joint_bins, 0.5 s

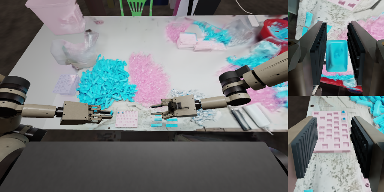R joints 19 80 113 105 -87 -35 -10, 304 -45 176, 3 86 -51, 100 -2 2, 28. L joints 37 65 -52 -121 110 -85 -2, 287 179 157, 12 -70 -70, 92 34 -19, 17. Base. Head 0 66. Camera 173 1 639, 41 0 -91, 0 -100 -1

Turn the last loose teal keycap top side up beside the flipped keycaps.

85 128 141 109 111 80 118 100 172 142 110 152 114 177 226 46 128 128 128 128 128
